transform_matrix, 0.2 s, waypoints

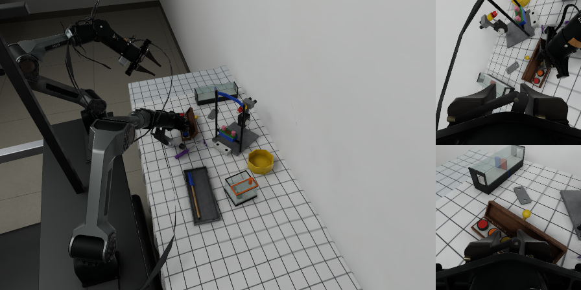R 323 211 38, 65 46 -60, 58 -82 -1, 29. L 247 290 246, 72 -20 -66, -69 -35 -64, 32. Camera 199 -694 836, 20 67 -72, 96 -28 0
right matrix: 0.495 0.578 0.649 0.323 0.344 -0.816 0.464 0.211 0.798 -0.006 -0.602 0.038; gripper: 0.029
left matrix: 0.101 -0.686 0.721 0.247 -0.915 -0.349 -0.203 0.290 0.391 -0.639 -0.663 0.246; gripper: 0.032

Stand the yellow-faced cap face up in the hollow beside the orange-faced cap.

right matrix: 0.494 0.583 0.645 0.322 0.345 -0.812 0.470 0.212 0.798 -0.010 -0.602 0.040; gripper: 0.036
left matrix: 0.100 -0.687 0.720 0.247 -0.915 -0.348 -0.204 0.290 0.391 -0.638 -0.663 0.246; gripper: 0.033
